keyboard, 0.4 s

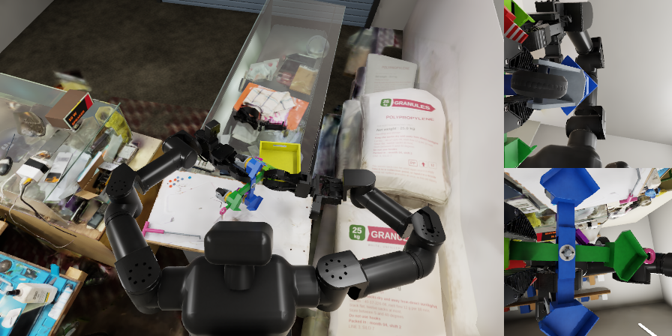R 77 915 554, -98 0 20, 3 -99 17, 33. L 18 870 538, 75 -9 -65, -66 -15 -74, 24. Camera 1091, 2 84 55, 100 -3 0

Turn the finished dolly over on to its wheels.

R> a14 w2 L> x24
